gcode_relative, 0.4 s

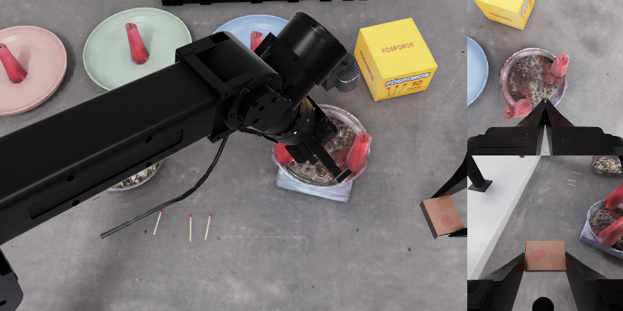R 211 -235 124, -17 74 -65, 97 23 0, 48. L 307 -74 154, 26 -40 -88, -84 -55 0, 1. Camera -6 -4 705, 46 6 -88, 1 -100 -6

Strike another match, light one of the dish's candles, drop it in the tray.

T1 G91 G1 X0.0 Y0.0 Z0.0 A0.0 B0.0 C0.0 S41.3
T2 G91 G1 X6.8 Y56.8 Z-6.1 A-0.2 B-0.1 C8.7 S0.0
